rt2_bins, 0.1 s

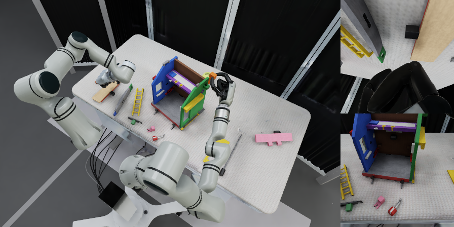R 484 -129 305, 10 78 62, 99 -15 4, 16, tips -15 99 106, -32 115 132, -29 87 77, -41 86 60, -60 81 54. L 354 355 77, 64 -11 -76, -5 98 -19, 21, tips 16 95 109, 41 113 137, 36 84 80, 48 85 63, 64 81 53. Camera -136 -338 976, 46 31 -83, 57 -82 0

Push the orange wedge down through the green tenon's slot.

0 128 130 126 128 128 128 255 128 128 128 128 128 128 128 128 128 128 128 128 128 128 128 128 128 128 128 128 128 190 128 128 128 128 128 128 128 128 128 128 128 128 128 128 128
